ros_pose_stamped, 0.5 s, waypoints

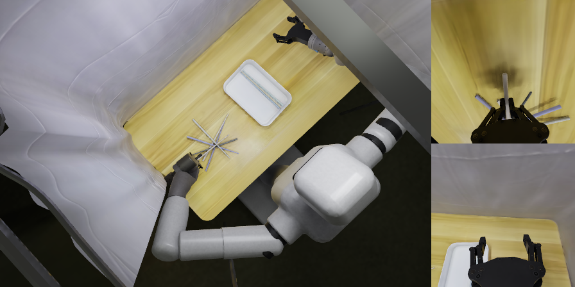R 471 -325 332, 81 8 -58, 12 -99 2, 72. L 337 250 33, -2 -10 -99, 100 -8 -1, 7. Camera 295 177 1457, 3 -3 -100, -68 -73 0
right_pose: {position: {x: 0.4713, y: -0.3250, z: 0.3325}, orientation: {x: -0.888, y: -0.057, z: -0.457, w: 0.015}}
right_gripper: {position: 0.0724}
left_pose: {position: {x: 0.3370, y: 0.2500, z: 0.0329}, orientation: {x: 0.733, y: 0.678, z: -0.043, w: 0.031}}
left_gripper: {position: 0.0068}

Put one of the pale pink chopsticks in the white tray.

right_pose: {position: {x: 0.4713, y: -0.3250, z: 0.3324}, orientation: {x: -0.888, y: -0.057, z: -0.457, w: 0.016}}
left_pose: {position: {x: 0.3390, y: 0.2476, z: 0.0872}, orientation: {x: 0.736, y: 0.677, z: 0.001, w: -0.002}}
left_gripper: {position: 0.0000}
